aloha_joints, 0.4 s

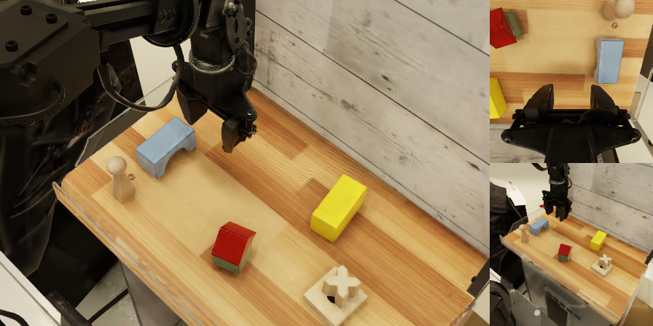R joints 20 15 19 2 56 16, 302 112 77, 0 1 -100, -4 100 1, 46. Camera 36 -185 591, 41 39 -83, 69 -72 0
[0.345, 0.254, 0.333, 0.033, 0.971, 0.284, 0.82]

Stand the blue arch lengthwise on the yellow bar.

[0.526, 0.315, 0.348, 0.018, 0.896, 0.461, 0.83]
